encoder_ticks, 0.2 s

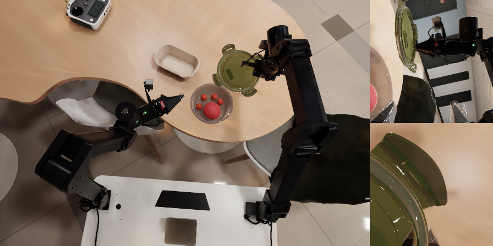R joints 6 124 121 -72 0 17, 479 -249 134, 20 4 -98, -16 -98 -8, 10. L joints -26 96 30 69 35 -73, 343 37 178, 51 -86 1, -25 -14 96, 49. Camera 23 9 915, 30 1 -95, 7 -100 2
2119,3462,3426,1225,2044,2240,10,1756,3141,2394,2834,2449,1218,49

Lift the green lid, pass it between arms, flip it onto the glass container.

2163,3437,3437,1220,2029,2068,0,1734,3171,2427,2829,2422,1226,50
